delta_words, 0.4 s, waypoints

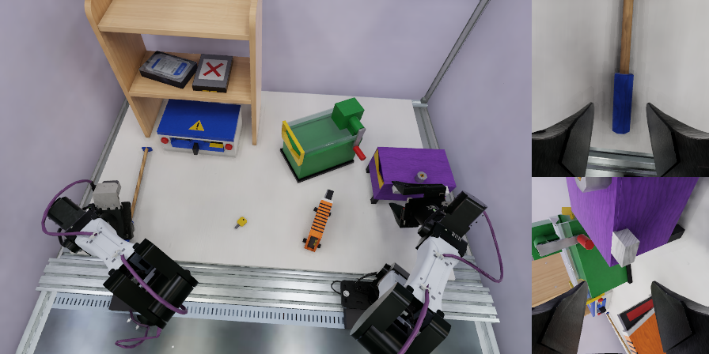R 372 747 404, -2 52 85, 9 85 -52, 66. L -395 843 344, -4 78 63, 100 0 6, 51. Camera 888, 2 85 52, 100 -2 0

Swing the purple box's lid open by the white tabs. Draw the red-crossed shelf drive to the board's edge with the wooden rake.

R right 20 down 9 away 9 cw 5 tipleft 2 close 6 L right 1 up 3 away 6 tipaway 3 cw 3 tipleft 1 close 1
